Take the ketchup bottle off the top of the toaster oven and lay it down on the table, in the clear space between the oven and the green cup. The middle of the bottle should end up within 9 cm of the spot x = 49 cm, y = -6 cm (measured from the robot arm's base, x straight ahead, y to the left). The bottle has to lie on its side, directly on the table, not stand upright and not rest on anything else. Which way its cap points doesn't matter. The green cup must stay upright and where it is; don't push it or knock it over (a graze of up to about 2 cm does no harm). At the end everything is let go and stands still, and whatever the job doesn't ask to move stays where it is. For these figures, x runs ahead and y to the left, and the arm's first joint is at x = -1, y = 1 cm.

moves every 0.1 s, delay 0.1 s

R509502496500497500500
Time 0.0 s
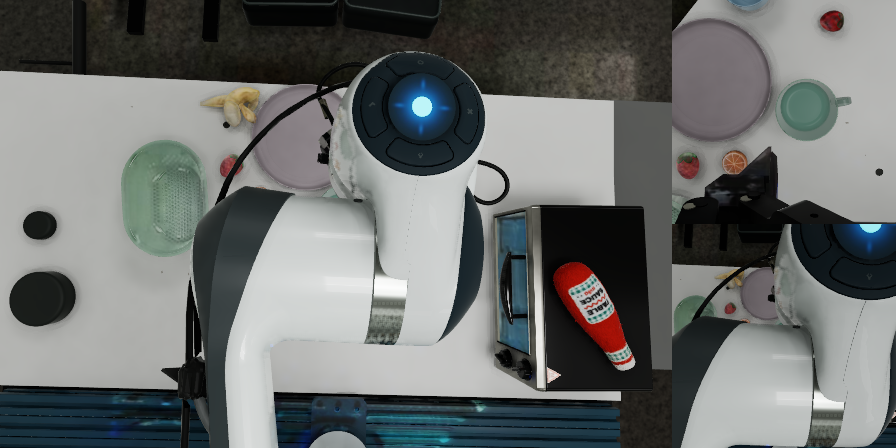C585 R511648271500600506561505421083e506578146

R519503492500493500500
R529504488500491500500
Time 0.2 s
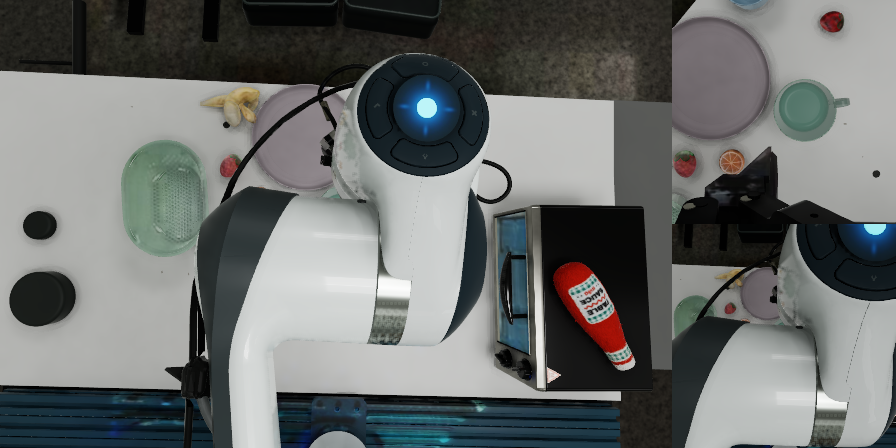C585 R515649269500600505565504424083e506578145

R531504487500490500500
R530505487500490500500
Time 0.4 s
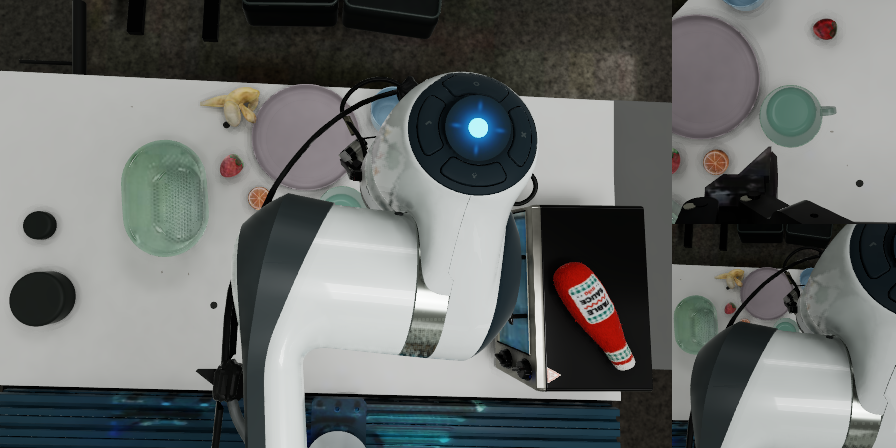C585 R522650266499600505570504429083e507577144

R531506488500490500500
R531505487500489499500
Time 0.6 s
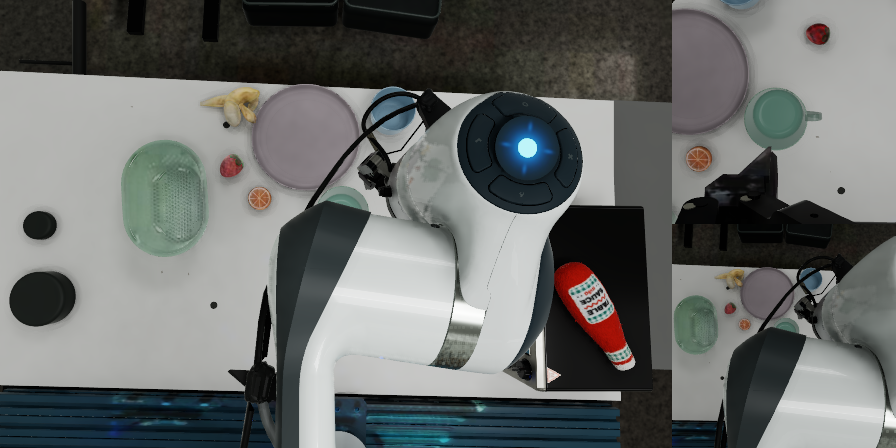C585 R528651264499600505576504435083e507577142

R531505487500489499500
R531505487500489500500
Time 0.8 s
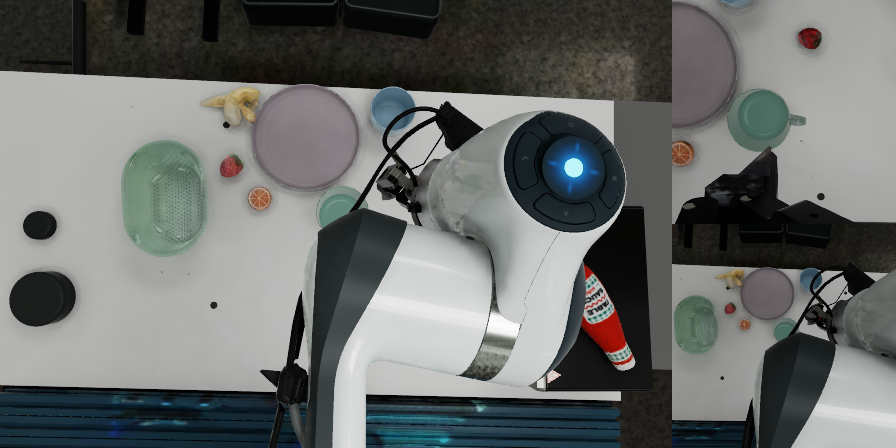C585 R535652261499600504581503441083e508577141

R532505487500490500500
R532505487500490500500
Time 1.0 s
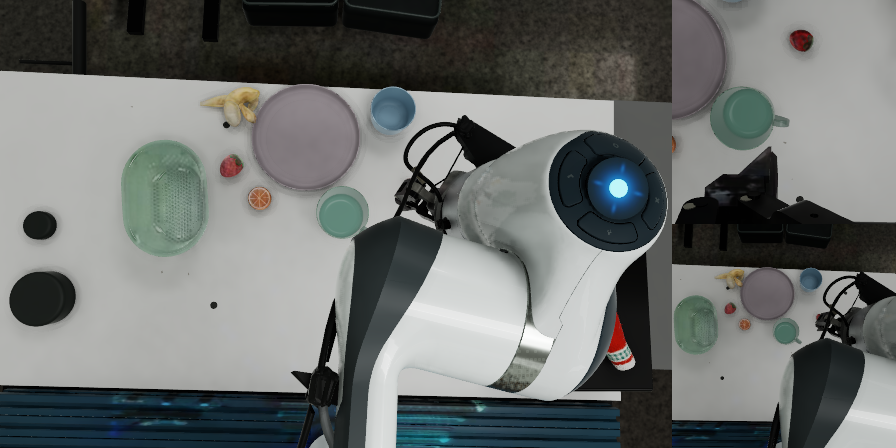C585 R542654258499600504585503448083e509577140

R531505487500489499500
R531505486500489499500
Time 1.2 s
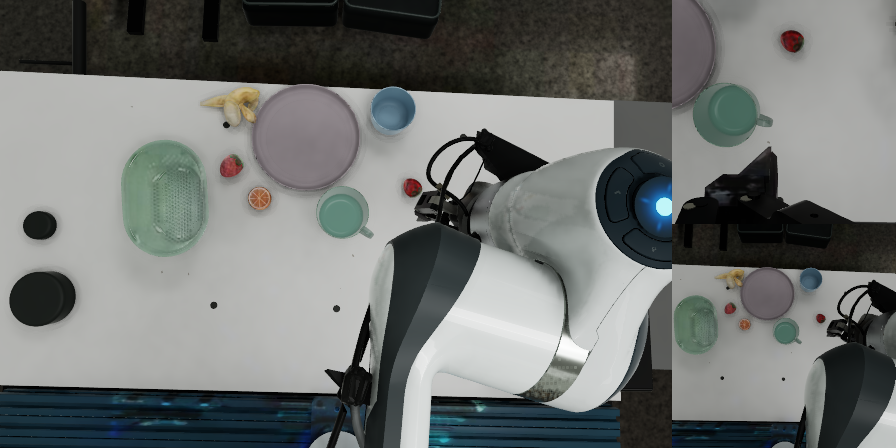C585 R548655255499600504589503455083e510577139

R531505487500489500500
R531505487500490500500
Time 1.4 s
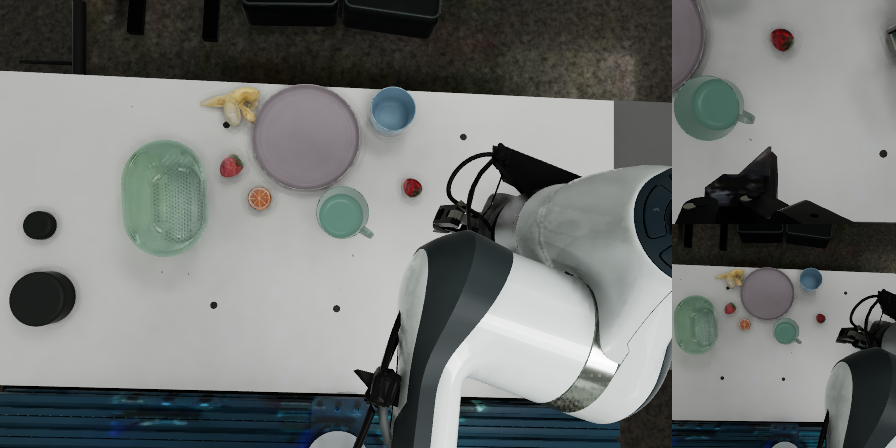C585 R555656252499600503593502463083e511577139

R532505488500490500500
R531506488500489499500
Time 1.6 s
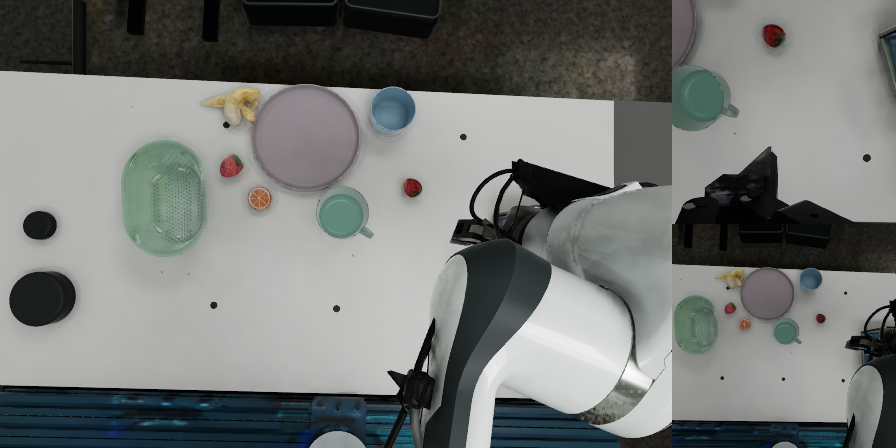C585 R561657249498600503595503470083e511577139

R532506488500489499500
R532505488500489499500
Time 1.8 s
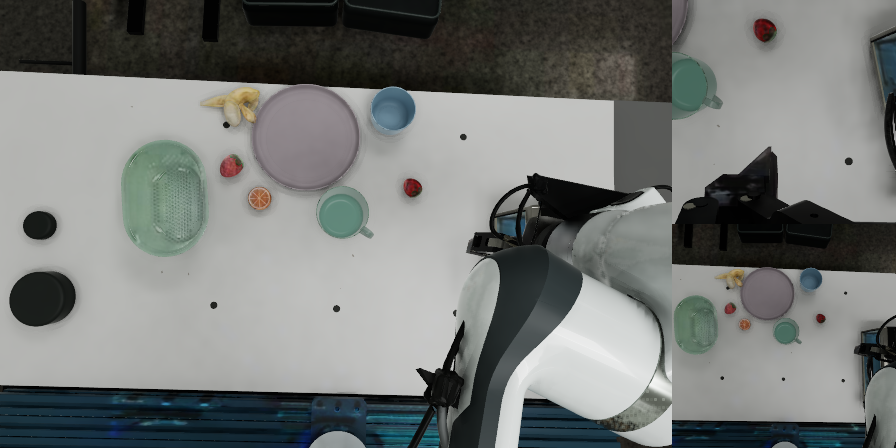C585 R568658247499600503598502478083e512577139

R532505488500490500500
R532505488500490500500
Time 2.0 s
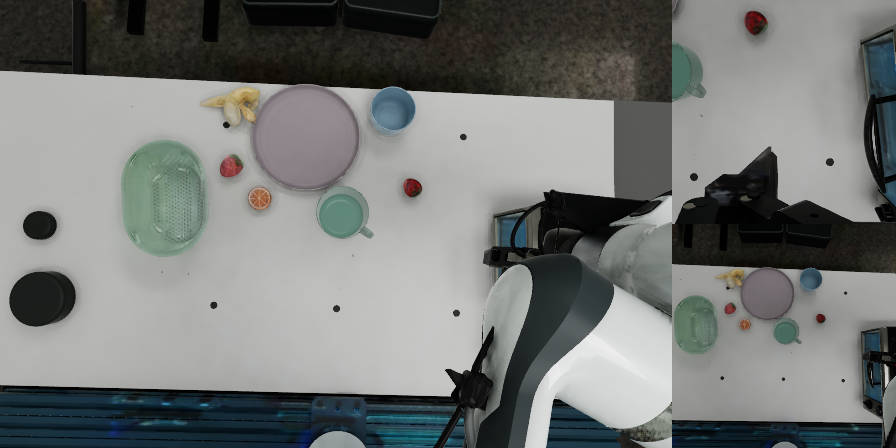C585 R575659244499600503599502486083e513577139

R532505488499489500500
R531505489499489500500
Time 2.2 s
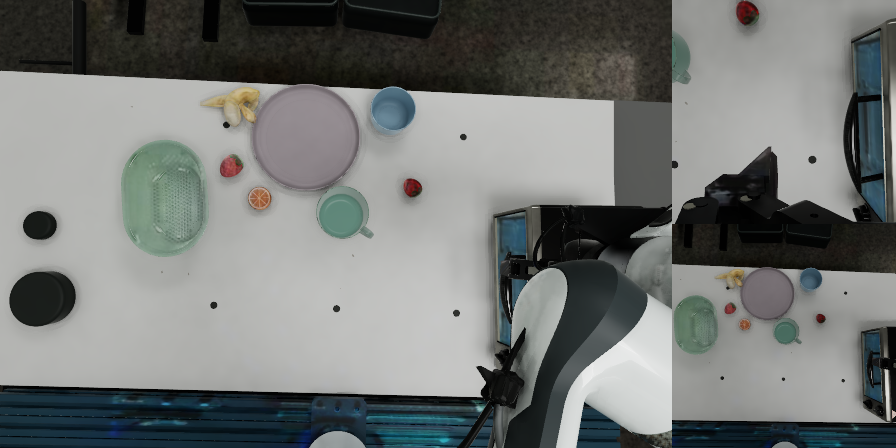C585 R581660241499600502600501494083e515577141

R531505489500490500500
R532505488500490500500
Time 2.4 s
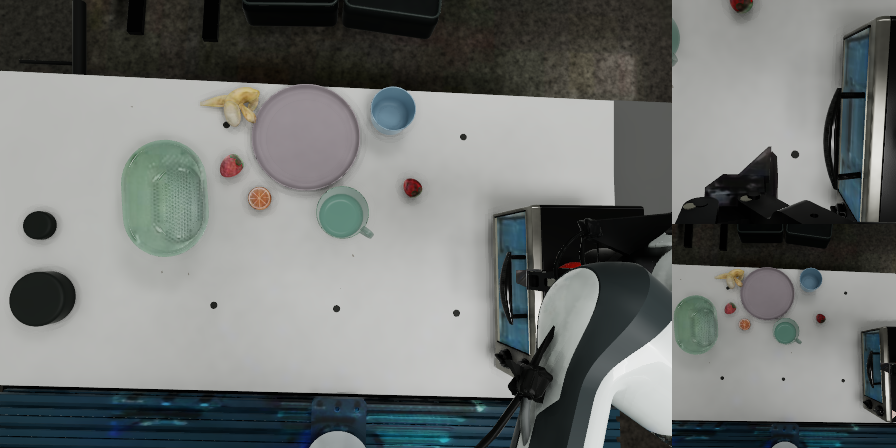C585 R588662238499600501600501502083e516578142

R532505488500489500500
R531506489500489500500
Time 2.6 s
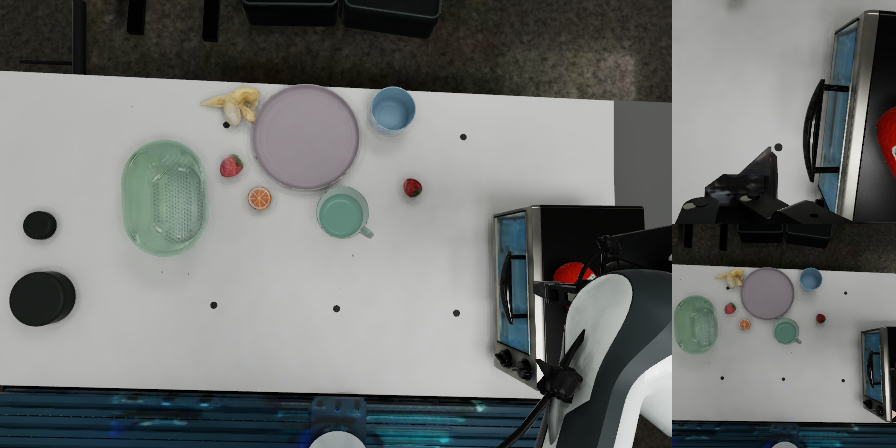C585 R595663235499600501599501511083e517578143

R531507490500490500500
R531507489500490500500
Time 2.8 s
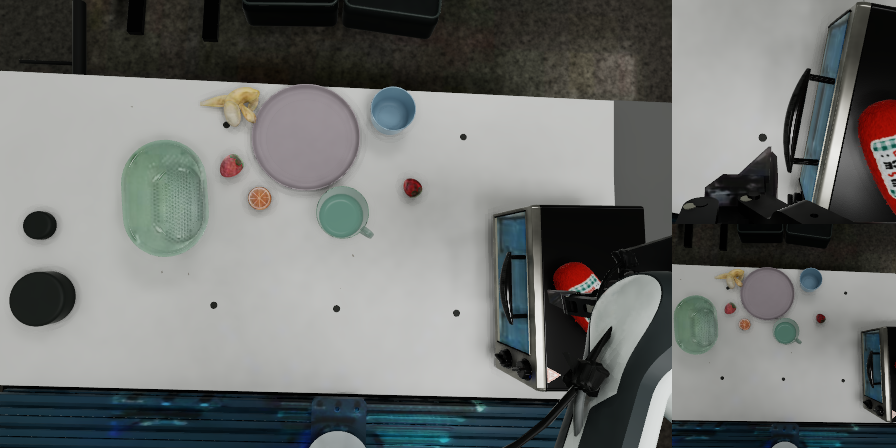C585 R601664232499600501598501518083e519579145

R531507489500489500500
R531508490500489500500
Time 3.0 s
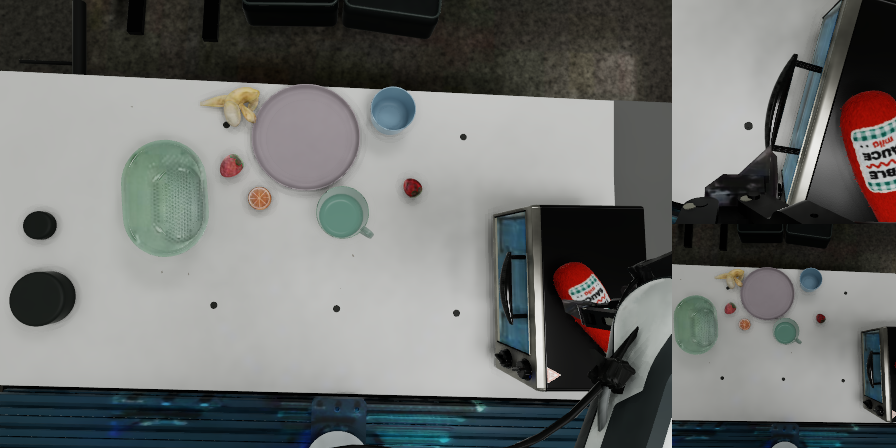C585 R608666230499600500596501527083e521579148

R531509489500490500500
R530511489500490499500
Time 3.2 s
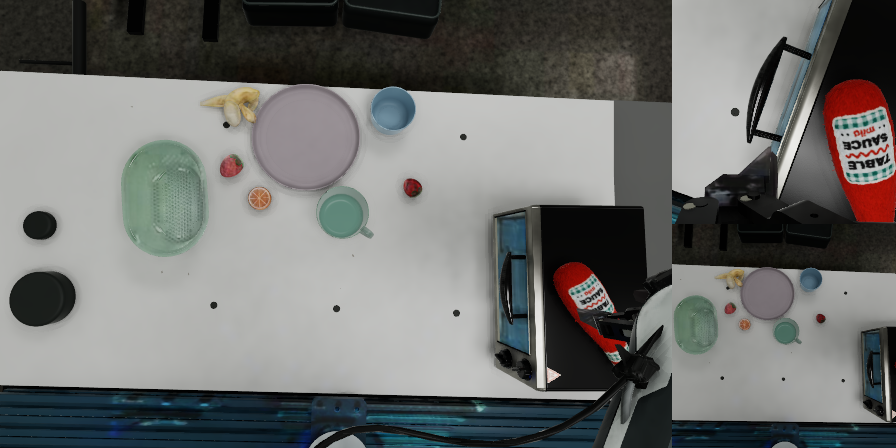C585 R614668227499600500594501534083e523580150

R530512490500489499500
R517507495500494500500
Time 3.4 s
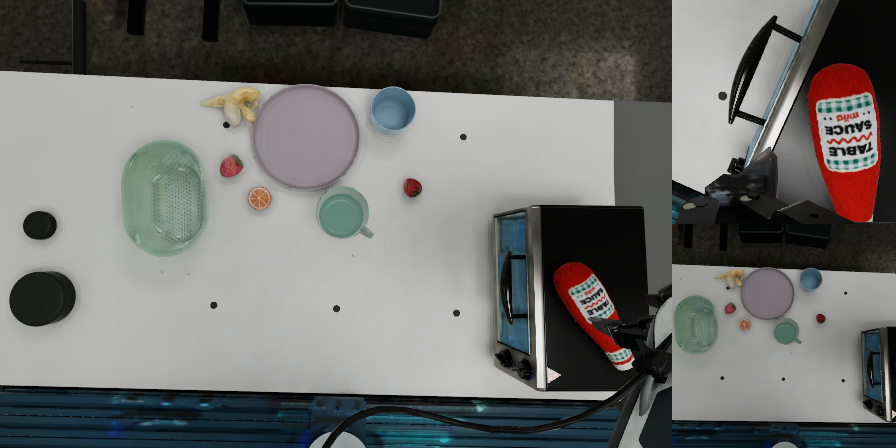C585 R620671224500600500591500542083e525581152

R514507496500495501500
R514508495500493500500
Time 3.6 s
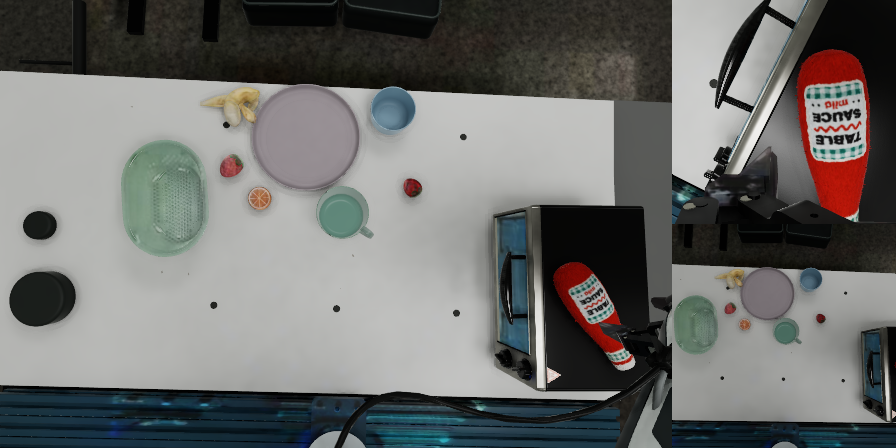C585 R623672224500600500589500545083e527582153

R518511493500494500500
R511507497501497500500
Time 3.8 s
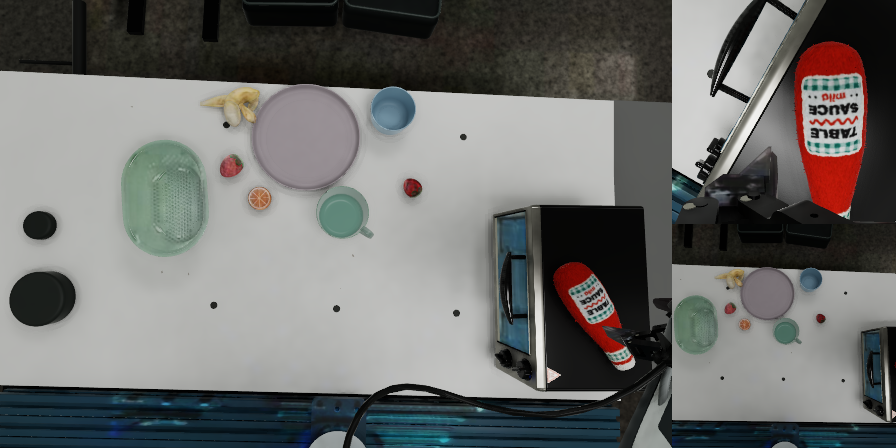C585 R627675222500600499587500549083e528583155

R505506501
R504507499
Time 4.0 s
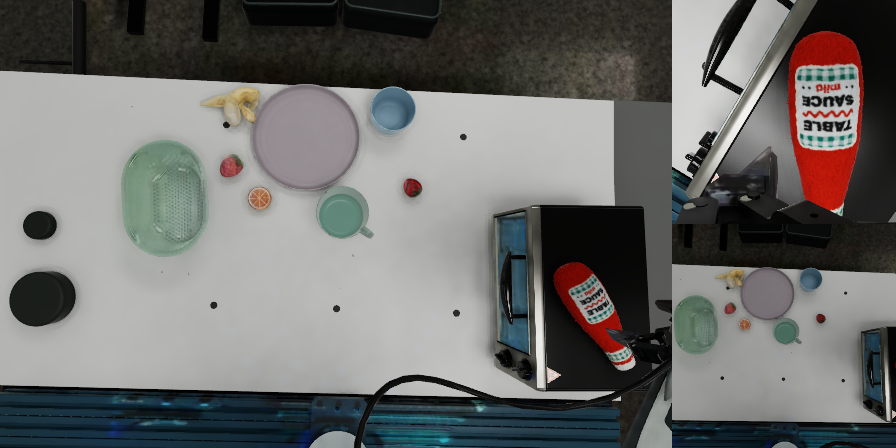C585 R628675222500600500587500550083e529583155

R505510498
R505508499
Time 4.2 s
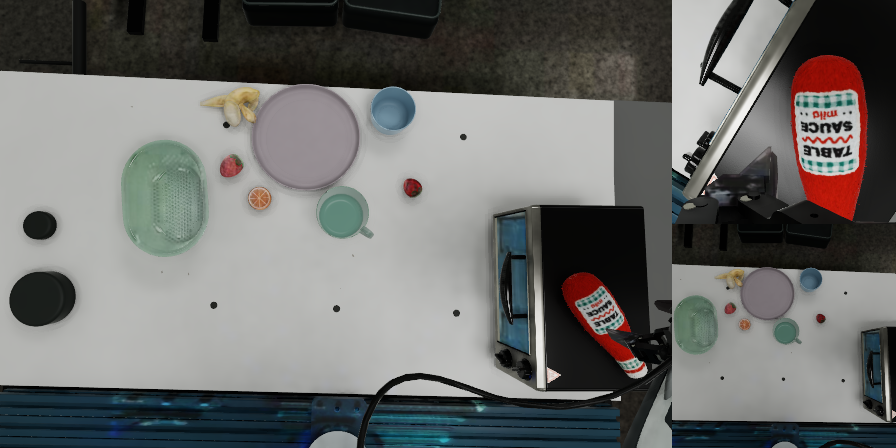C585 R628677221500600500587500550083e529583156

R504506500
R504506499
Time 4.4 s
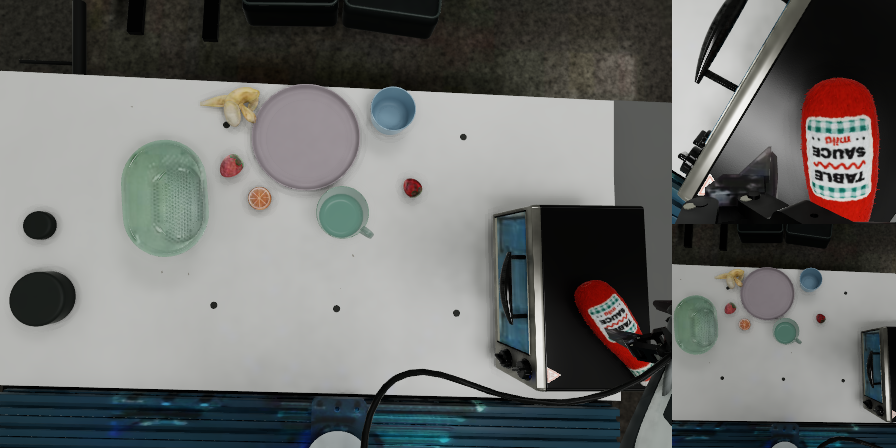C585 R629679221500600500587500550083e530584156

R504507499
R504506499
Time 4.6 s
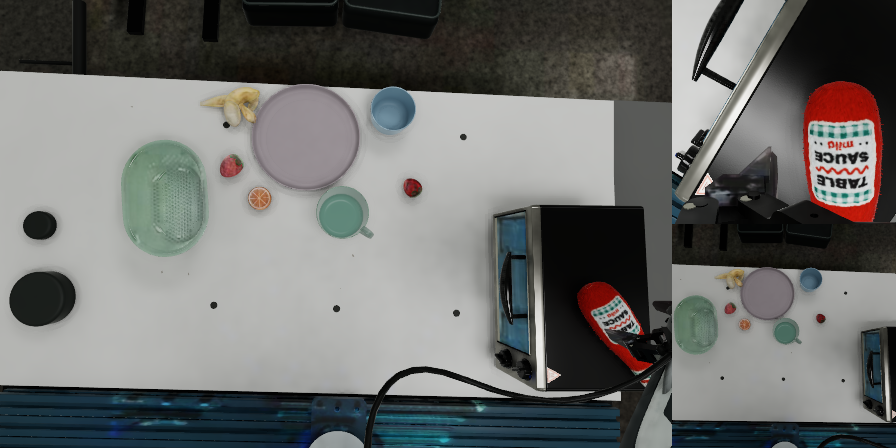C585 R630680221500600500587500550083e530584157

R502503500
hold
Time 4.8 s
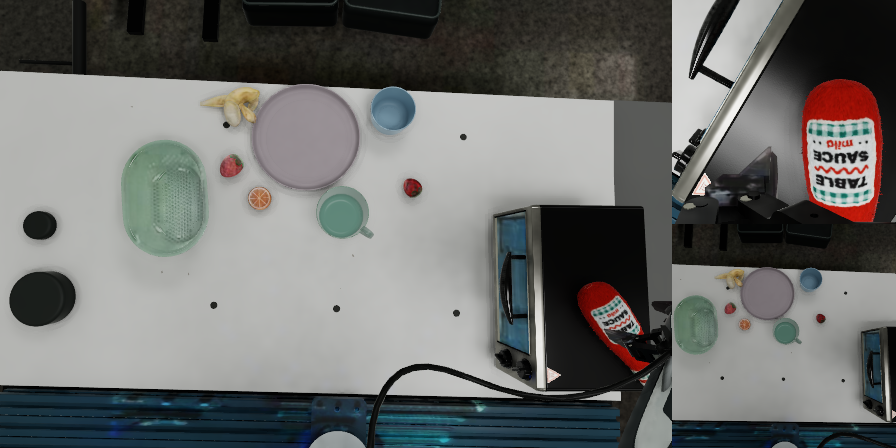C585 R630681220500600500587500550083e530584157

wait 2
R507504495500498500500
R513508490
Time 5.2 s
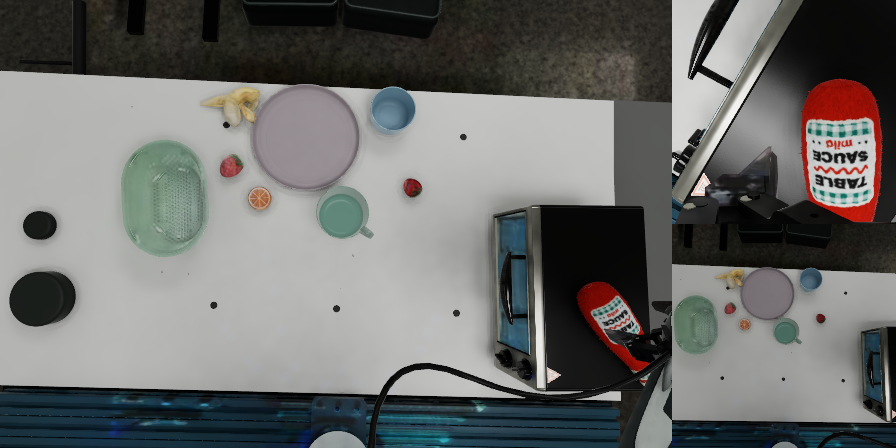C585 R631681220500600500586500551083e531584157

R521513485500497500500
R522514485500496500500
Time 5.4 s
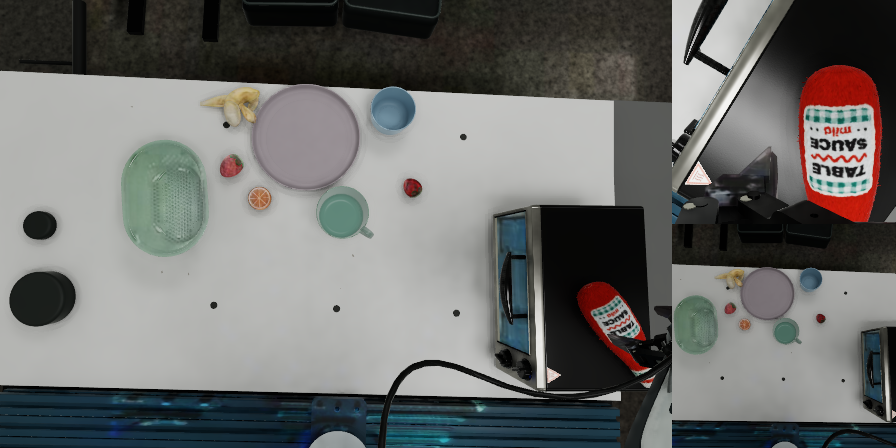C585 R635684217500600500585500553083e533585158

R521517486500497500500
R519519487500497500500
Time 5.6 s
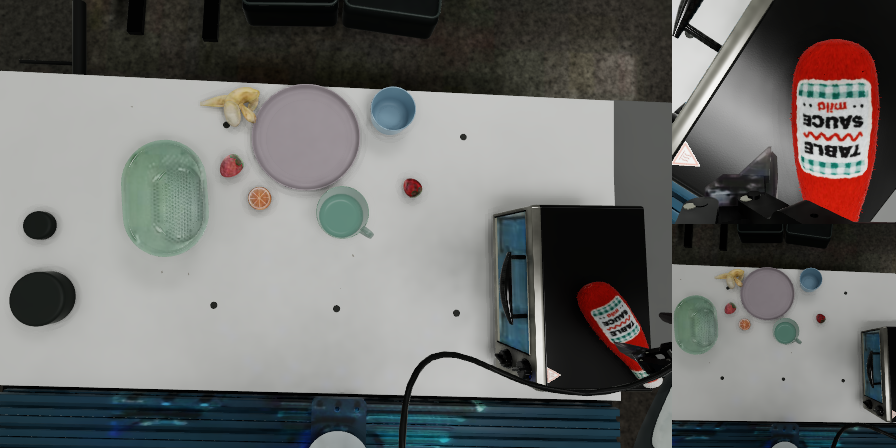C585 R638687214500600500584500554083e534586159

R512525493
R505528498
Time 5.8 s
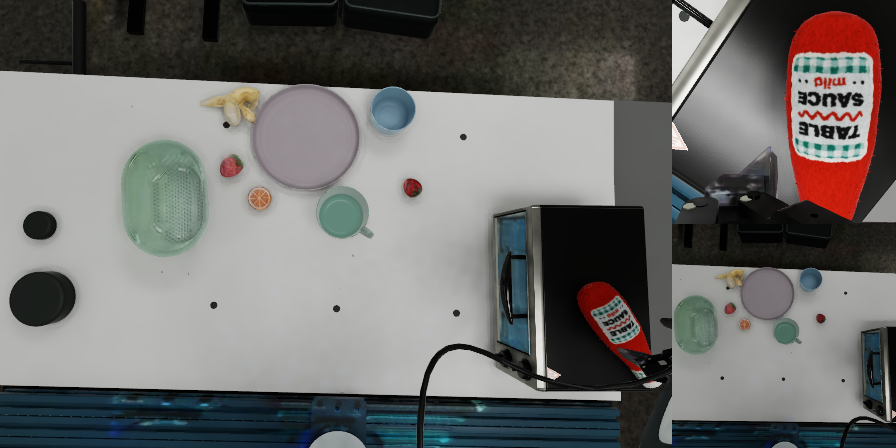C585 R642692211500600499583500556083e537588161

R500531502
R500531501
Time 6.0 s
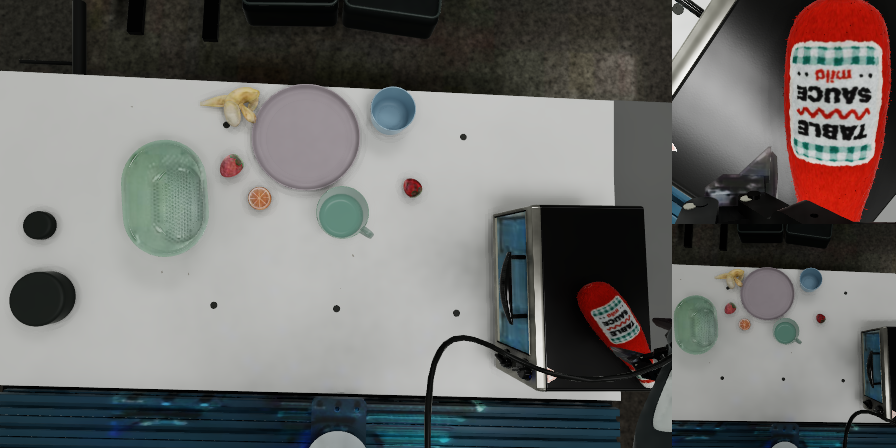C585 R642699211500600499583501556083e538589162

R501524500
R501517500
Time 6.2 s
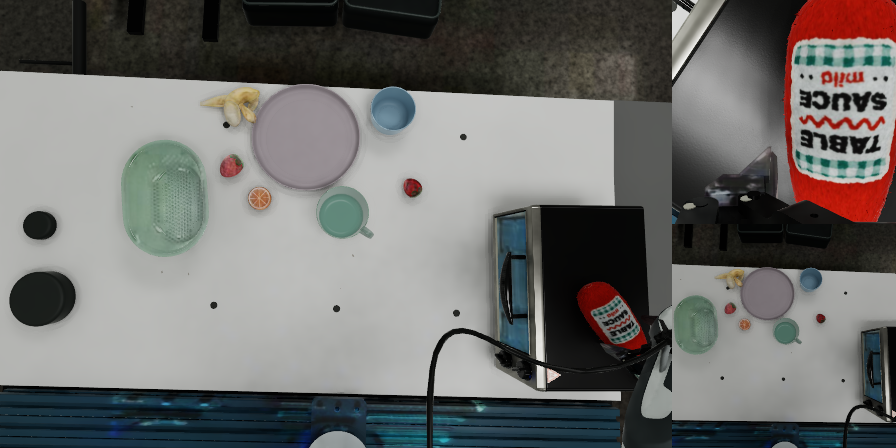C585 R642705211500600499583500556083e539590163

R500508501501500500460
R500505500501500500460
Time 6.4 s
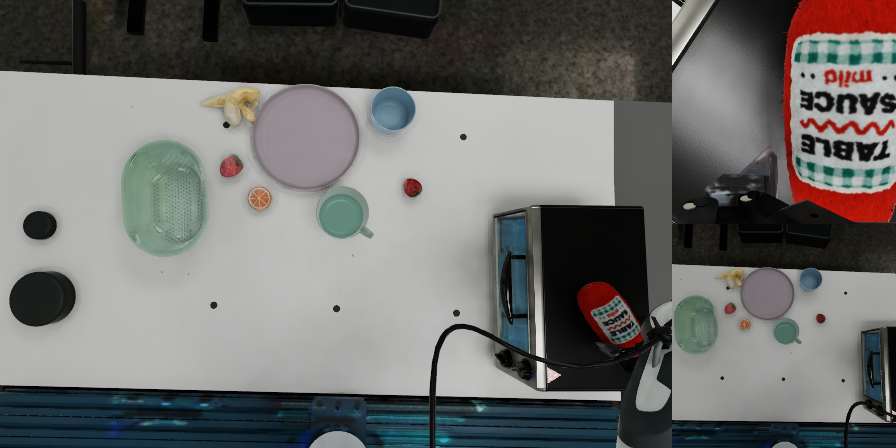C585 R642707211500600500583500556081e540591164

R501502500500500500460
R500501501500500500462
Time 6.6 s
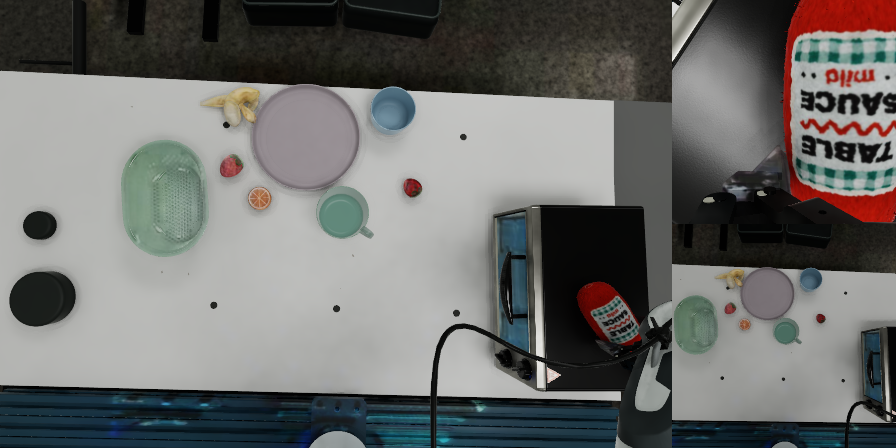C585 R642707211500600500583500556063e540591164

R500501500500500500471
R500502500500500500471
